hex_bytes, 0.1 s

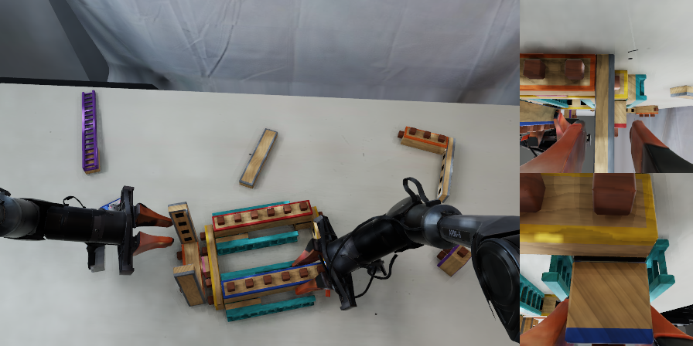R 78 707 249, -69 71 -14, 19 0 -98, 31. L -175 688 326, 85 51 14, -16 0 99, 29. Camera 758, 0 83 55, 100 0 0

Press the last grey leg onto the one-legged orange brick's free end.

800800800800800800FFF8358047FA8BE8CB9068C5
